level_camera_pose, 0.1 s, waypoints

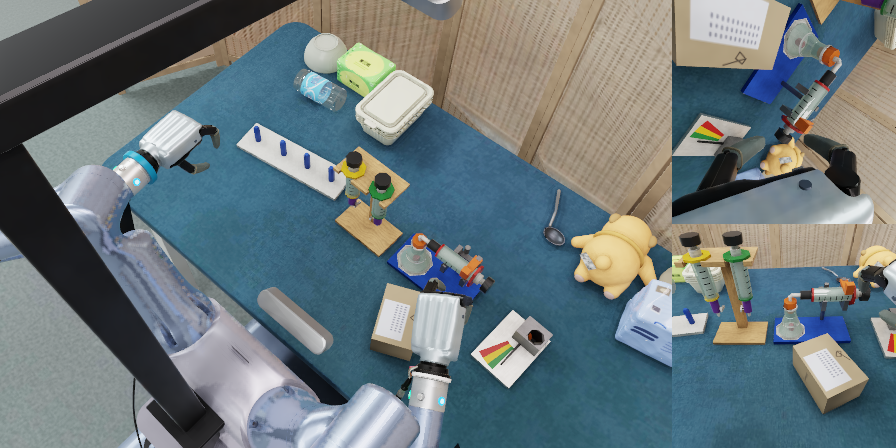R 193 1028 446, 40 67 63, -11 -64 76, 39, tips 3 69 132, 5 130 140, -7 87 84, -25 86 81, -44 91 80. L -246 996 746, 50 84 19, 45 -44 78, 33, tips -1 66 136, 1 122 144, 11 83 87, 29 84 82, 48 90 80. Camera 1196, 0 86 51, 100 0 0
R548757362540567563489436576039t500500500i500500500m500500500r500500500l500500500 L439749436550584519545456578033t500500500i500500500m500500500r500500500l500500500

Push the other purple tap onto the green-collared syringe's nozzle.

R558757352532575557509437577046t500501500i500499500 L439749436551584518544456578040t500501500i500499500
